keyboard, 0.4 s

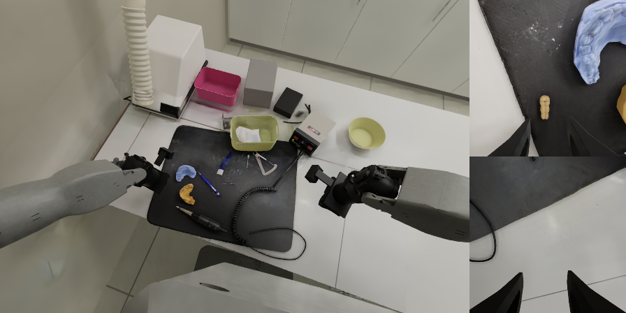R 273 672 164, -14 99 10, 58 0 81, 39. L -248 778 248, 7 99 15, 89 1 -46, 33. Base. Head 14 66. Camera 818, 1 91 41, 100 -1 0

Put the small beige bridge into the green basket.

L> a4 f5 w7
